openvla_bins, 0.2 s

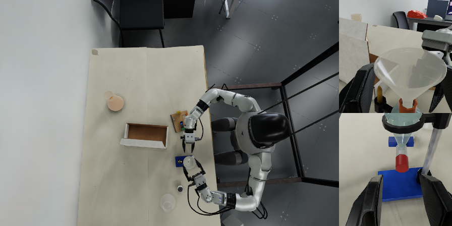R 104 210 1030, -3 99 11, -100 -4 2, 35. L 98 247 912, -44 -87 23, 90 -43 10, 59. Camera 1143, 0 -25 -97

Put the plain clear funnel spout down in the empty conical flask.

128 128 128 128 128 128 111 128 123 106 128 129 128 142
